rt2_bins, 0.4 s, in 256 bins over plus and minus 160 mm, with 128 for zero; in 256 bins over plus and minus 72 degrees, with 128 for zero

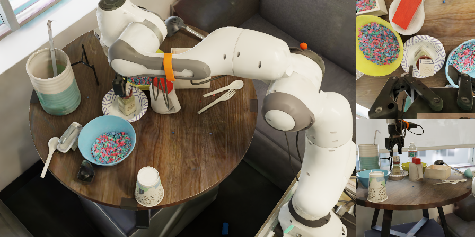R 634 114 150, 0 -1 -100, -48 88 -1, 74. Camera -8 696 1284, 33 -43 -84, -79 -61 1

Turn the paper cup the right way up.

0 72 155 134 92 136 169 15
